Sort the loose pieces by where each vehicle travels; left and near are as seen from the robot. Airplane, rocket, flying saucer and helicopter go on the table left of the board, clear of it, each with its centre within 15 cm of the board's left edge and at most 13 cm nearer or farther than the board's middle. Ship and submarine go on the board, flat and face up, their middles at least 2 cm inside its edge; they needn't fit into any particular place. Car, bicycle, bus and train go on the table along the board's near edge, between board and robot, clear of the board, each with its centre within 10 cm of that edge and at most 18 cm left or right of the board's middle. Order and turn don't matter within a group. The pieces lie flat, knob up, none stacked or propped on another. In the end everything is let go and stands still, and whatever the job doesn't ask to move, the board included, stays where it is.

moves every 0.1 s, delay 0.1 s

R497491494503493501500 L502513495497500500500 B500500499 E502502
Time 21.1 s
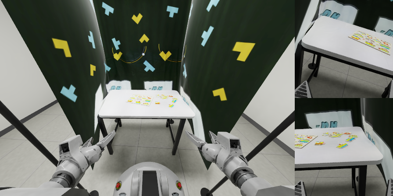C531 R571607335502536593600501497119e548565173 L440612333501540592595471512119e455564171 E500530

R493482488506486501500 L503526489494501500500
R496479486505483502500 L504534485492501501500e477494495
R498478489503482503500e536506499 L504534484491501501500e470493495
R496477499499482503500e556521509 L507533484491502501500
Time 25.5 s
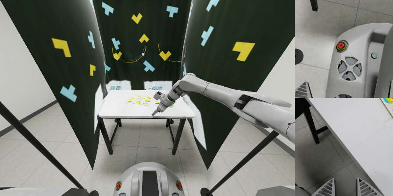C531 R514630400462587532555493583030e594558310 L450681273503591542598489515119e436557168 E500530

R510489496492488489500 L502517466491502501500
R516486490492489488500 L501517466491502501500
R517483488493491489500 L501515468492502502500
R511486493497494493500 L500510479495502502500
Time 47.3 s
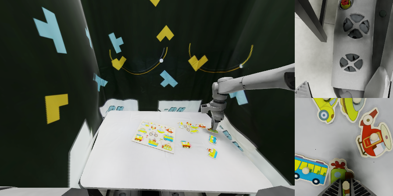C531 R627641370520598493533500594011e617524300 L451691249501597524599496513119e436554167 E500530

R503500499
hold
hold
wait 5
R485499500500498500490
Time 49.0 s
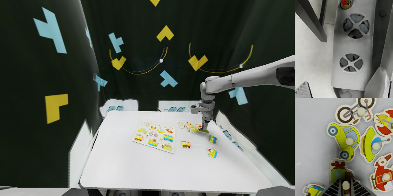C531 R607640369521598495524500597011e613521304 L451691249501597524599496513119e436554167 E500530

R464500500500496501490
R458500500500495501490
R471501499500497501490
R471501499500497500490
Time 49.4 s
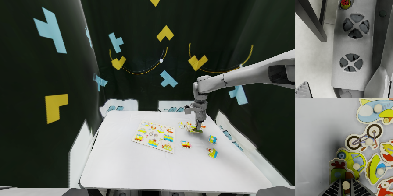C531 R595639369521598496519500598011e609521307 L451691249501597524599496513119e436554167 E500530

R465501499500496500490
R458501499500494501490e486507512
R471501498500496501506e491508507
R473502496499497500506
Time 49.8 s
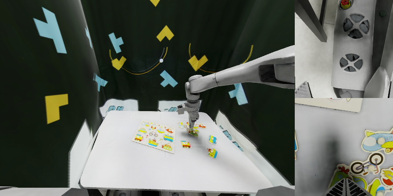C531 R582639370521598498513499599000e605521311 L451691249501597524599496513119e436554167 E500530

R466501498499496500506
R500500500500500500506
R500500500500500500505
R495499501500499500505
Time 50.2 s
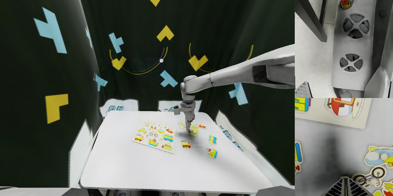C531 R577639370522598498511499599002e602522313 L451691249501597524599496513119e436554167 E500530

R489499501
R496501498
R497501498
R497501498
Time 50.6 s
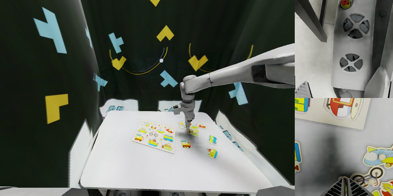C531 R576638370522598499510499600003e602522313 L451691249501597524599496513119e436554167 E500530

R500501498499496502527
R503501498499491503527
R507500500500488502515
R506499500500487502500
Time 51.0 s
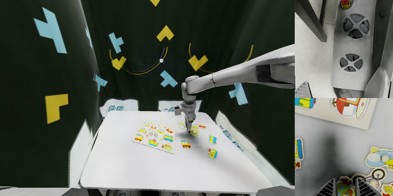C531 R577639369520598499502500600028e604521311 L451691249501597524599496513119e436554167 E500530

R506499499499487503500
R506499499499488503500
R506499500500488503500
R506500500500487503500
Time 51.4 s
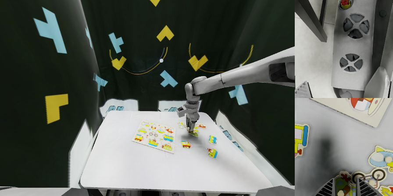C531 R580639369517599502485501599029e609519307 L451691249501597524599496513119e436554167 E500530

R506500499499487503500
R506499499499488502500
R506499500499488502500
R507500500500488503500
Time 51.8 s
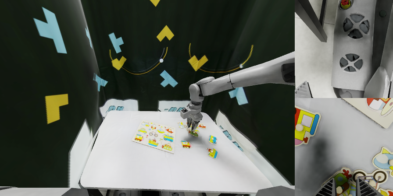C531 R583639369514599503468501595029e614518303 L451691249501597524599496513119e436554167 E500530

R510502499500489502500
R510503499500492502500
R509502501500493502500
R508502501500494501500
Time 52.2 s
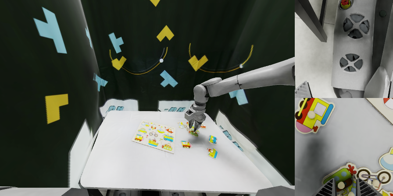C531 R586640368511599504455501590029e617518299 L451691249501597524599496513119e436554167 E500530

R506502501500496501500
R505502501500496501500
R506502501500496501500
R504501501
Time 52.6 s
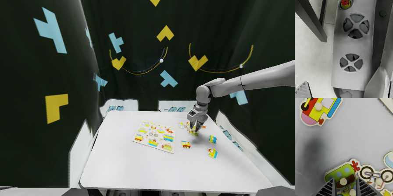C531 R589641368509599504450501587029e618519297 L451691249501597524599496513119e436554167 E500530

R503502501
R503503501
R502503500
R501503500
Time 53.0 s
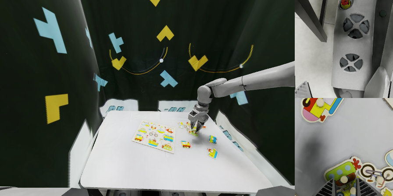C531 R590642368509600504449501586029e619519297 L451691249501597524599496513119e436554167 E500530

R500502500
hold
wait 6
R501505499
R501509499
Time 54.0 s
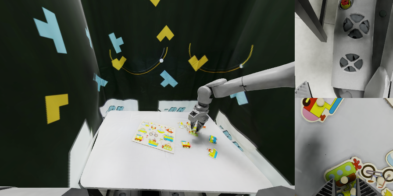C531 R590642368509600504449501586029e619519297 L451691249501597524599496513119e436554167 E500530

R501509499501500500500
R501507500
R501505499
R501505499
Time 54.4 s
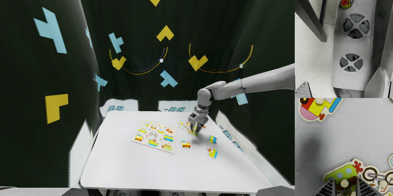C531 R590645368508600505448500586029e619520297 L451691249501597524599496513119e436554167 E500530

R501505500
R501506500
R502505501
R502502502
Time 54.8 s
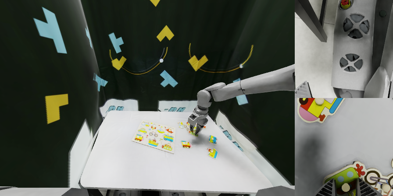C531 R590648367508600505448500586029e619521297 L451691249501597524599496513119e436554167 E500530

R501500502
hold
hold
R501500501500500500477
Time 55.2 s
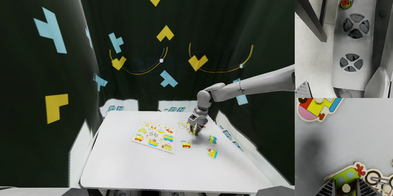C531 R590648368508600505448500586029e618521297 L451691249501597524599496513119e436554167 E500530

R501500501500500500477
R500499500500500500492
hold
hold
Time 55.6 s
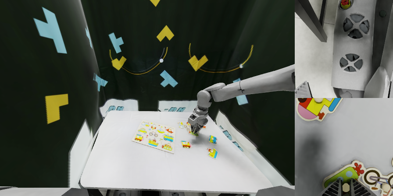C531 R590648368508600505448500586011e619521297 L451691249501597524599496513119e436554167 E500530

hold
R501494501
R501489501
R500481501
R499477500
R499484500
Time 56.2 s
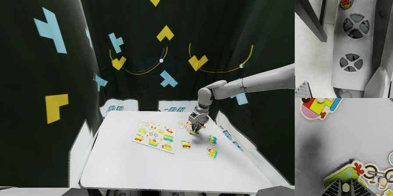C531 R591643368509599505449500586011e619520296 L451691249501597524599496513119e436554167 E500530

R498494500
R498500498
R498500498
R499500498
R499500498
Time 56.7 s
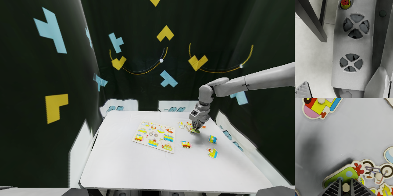C531 R591640369509599506448500586011e620518295 L451691249501597524599496513119e436554167 E500530

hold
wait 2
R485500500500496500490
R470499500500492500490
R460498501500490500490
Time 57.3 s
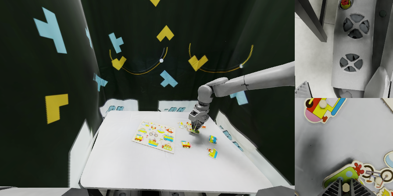C531 R588640368508600505446500584011e619518296 L451691249501597524599496513119e436554167 E500530

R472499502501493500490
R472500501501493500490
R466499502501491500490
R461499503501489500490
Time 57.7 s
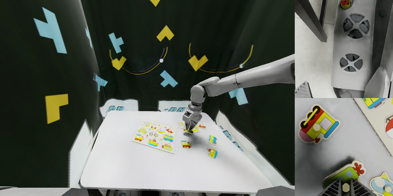C531 R576639367508600506437500577011e615516301 L451691249501597524599496513119e436554167 E500530

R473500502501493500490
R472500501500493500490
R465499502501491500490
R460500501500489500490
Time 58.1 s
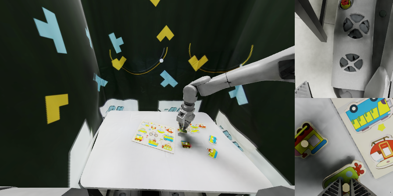C531 R564639367507599507429500570011e610516306 L451691249501597524599496513119e436554167 E500530

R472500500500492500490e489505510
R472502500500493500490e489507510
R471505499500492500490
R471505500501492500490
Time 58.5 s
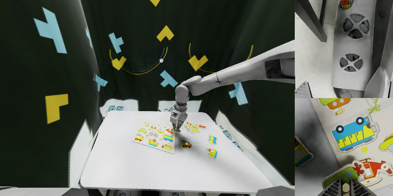C531 R552639367506600507421500562011e605517310 L451691249501597524599496513119e436554167 E500530

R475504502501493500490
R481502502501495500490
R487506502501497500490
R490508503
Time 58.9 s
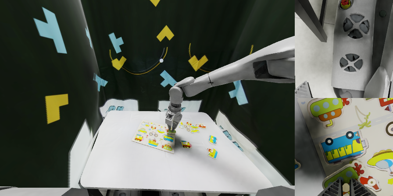C531 R544640366506599508417501556011e600518314 L451691249501597524599496513119e436554167 E500530

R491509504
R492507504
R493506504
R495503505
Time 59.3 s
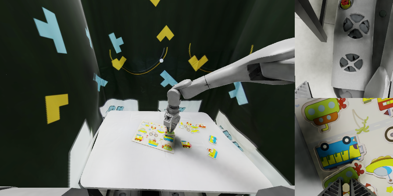C531 R542644366506600508417501555011e599519315 L451691249501597524599496513119e436554167 E500530

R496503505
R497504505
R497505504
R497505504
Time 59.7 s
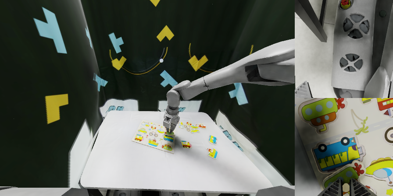C531 R542645366506600508416501555011e598520315 L451691249501597524599496513119e436554167 E500530

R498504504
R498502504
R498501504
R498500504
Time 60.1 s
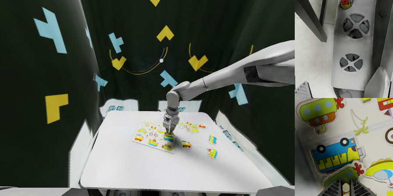C531 R542646366506600508416501555011e598521316 L451691249501597524599496513119e436554167 E500530

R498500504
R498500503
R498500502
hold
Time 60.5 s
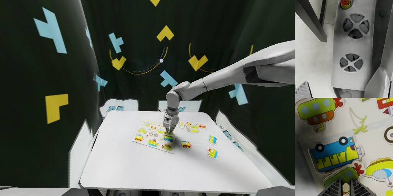C531 R541646367506599509416500555011e598521316 L451691249501597524599496513119e436554167 E500530

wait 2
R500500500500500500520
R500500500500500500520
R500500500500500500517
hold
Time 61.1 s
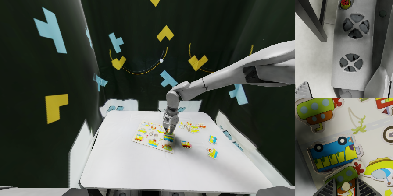C531 R541646367506599509416500555028e598521316 L451691249501597524599496513119e436554167 E500530

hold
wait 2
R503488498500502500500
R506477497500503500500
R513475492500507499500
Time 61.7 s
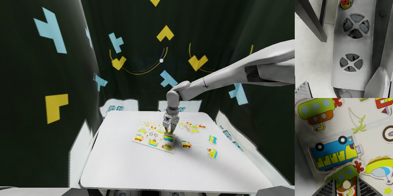C531 R542644367506599509417500556029e599520315 L451691249501597524599496513119e436554167 E500530

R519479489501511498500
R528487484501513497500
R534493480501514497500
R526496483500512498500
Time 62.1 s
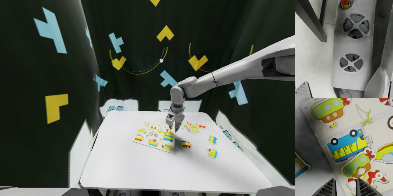C531 R550637363510599510426501567029e604515311 L451691249501597524599496513119e436554167 E500530

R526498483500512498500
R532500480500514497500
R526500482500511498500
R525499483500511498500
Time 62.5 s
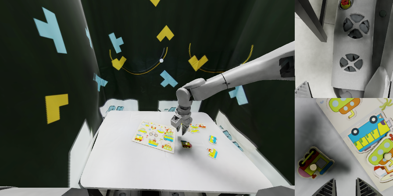C531 R560636357515598510438502579029e609514306 L451691249501597524599496513119e436554167 E500530

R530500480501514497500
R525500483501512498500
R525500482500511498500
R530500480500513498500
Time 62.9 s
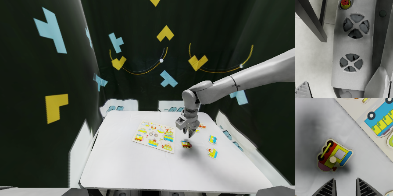C531 R570636352520598509451502587029e614514302 L451691249501597524599496513119e436554167 E500530

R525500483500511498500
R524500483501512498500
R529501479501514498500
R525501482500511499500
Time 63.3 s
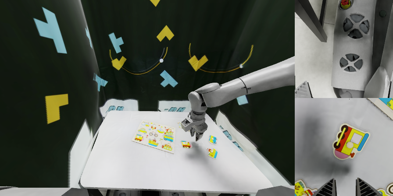C531 R581636346524597507467502594029e618514297 L451691249501597524599496513119e436554167 E500530

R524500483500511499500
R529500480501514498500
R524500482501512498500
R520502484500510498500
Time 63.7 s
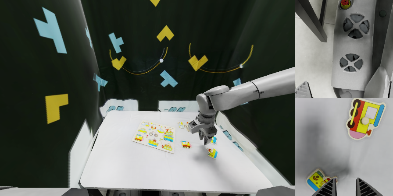C531 R592636340528596504483501598029e622516291 L451691249501597524599496513119e436554167 E500530

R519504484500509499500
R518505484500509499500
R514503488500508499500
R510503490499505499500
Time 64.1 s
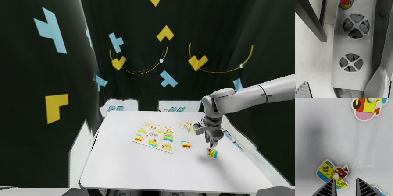C531 R599637336530595502495499600029e625518287 L451691249501597524599496513119e436554167 E500530

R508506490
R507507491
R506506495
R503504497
